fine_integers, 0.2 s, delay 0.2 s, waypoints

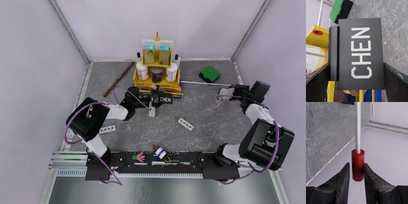R 380 -431 155, 86 16 -48, 49 -5 87, 15. L 322 -7 131, 20 -96 -18, -58 3 -81, 64. Camera -108 16 857, 49 3 -87, 1 -100 -3
38039,-43076,15527,15853,16523,11055,1464,32192,-750,13114,8796,-20539,18305,6373

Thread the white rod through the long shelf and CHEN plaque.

38462,-41768,15545,15580,16840,11259,0,32169,-812,13156,8781,-20525,18348,2273
